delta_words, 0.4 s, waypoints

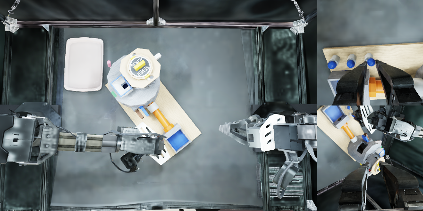R 170 494 -3, -68 73 0, -72 -67 -18, 17. L -4 802 -52, -2 100 0, -62 -1 78, 14. Camera 846, 2 99 10, 100 -2 0

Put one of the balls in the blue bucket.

R right 0 open 1 L left 48 up 130 away 60 tipnear 2 ccw 3 tipright 1 close 14
